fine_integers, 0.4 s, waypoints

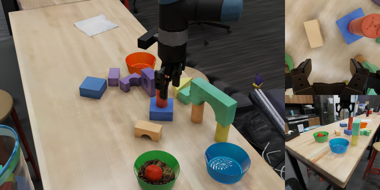R 516 -11 163, 0 0 -100, -69 -73 0, 64. Camera 740 744 729, -15 -79 -60, -98 19 0
51619,-1106,16306,29181,-11636,-57,6371

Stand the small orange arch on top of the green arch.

57989,-195,11771,30293,-8340,18,6359
